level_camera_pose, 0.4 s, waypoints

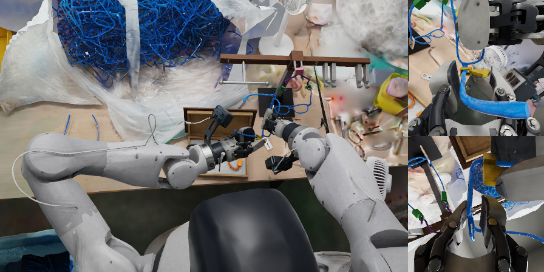R 189 885 373, -36 67 65, -90 -43 -5, 17. L 156 900 315, 92 12 38, 36 -65 -66, 43. Camera 1144, 0 94 34, 100 0 0
R547721343464567565410457495017 L539725329592512538536435434043

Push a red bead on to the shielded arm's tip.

R547721343464567565410457495000 L529725326592512538537435434056
